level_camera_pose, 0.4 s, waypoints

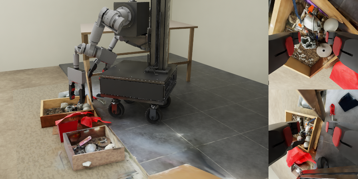R -365 689 2212, -49 87 -10, 74 47 48, 106. L -503 835 2023, -6 100 2, 78 6 -62, 106. Base. Camera 949, 0 34 94, 100 0 0
R409672803451587490574547548106 L374709756494600502578506438106 B500500500

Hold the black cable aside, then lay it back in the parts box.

L374712757494600502580506440080
